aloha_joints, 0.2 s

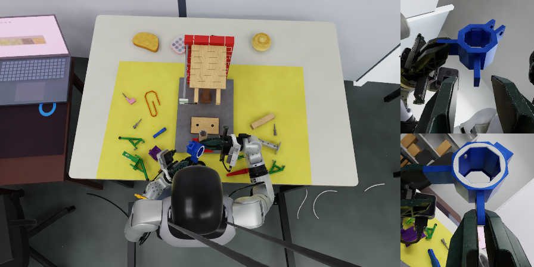R joints -23 -28 8 -5 27 -39 67, 215 -17 200, -5 97 23, 63 -14 76, 6. L joints 7 21 -21 -16 -88 24 -63, 165 26 175, 31 -56 77, -57 54 62, 31. Camera -5 0 1024, 30 -1 -96, 0 -100 1
[0.121, 0.363, -0.369, -0.281, -1.536, 0.423, -1.103, 0.39, -0.409, -0.492, 0.132, -0.092, 0.476, -0.684, 1.177, 0.08]

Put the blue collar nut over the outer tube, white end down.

[0.121, 0.363, -0.369, -0.281, -1.536, 0.423, -1.103, 0.38, -0.405, -0.480, 0.133, -0.092, 0.486, -0.685, 1.170, 0.00]
